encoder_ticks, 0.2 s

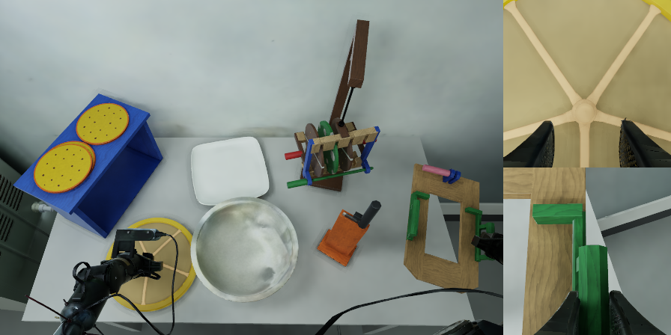R joints -65 82 -57 42 53 -65, 252 -530 200, 64 -9 -77, -28 -95 -12, 15. L joints 1 66 -26 -10 28 9, 236 286 88, 43 -2 -90, -3 -100 0, 35. Camera -2 -11 944, 51 2 -86, 0 -100 -2
1314,2980,1395,2524,2652,1305,15,2060,2798,1754,1937,2365,2156,35

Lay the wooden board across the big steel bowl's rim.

1338,2902,1291,2493,2750,1494,0,2060,2798,1754,1937,2365,2156,36
